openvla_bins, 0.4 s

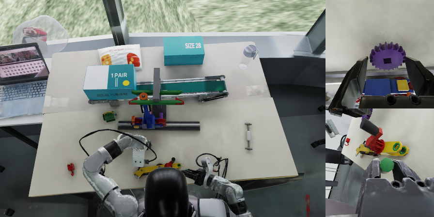R 91 275 995, -84 -17 52, 53 2 85, 17. L -93 169 1049, 3 19 98, -99 -9 5, 53. Camera 1063, -2 -45 -90

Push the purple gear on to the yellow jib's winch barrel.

128 128 128 128 128 128 0 165 130 113 127 123 120 35
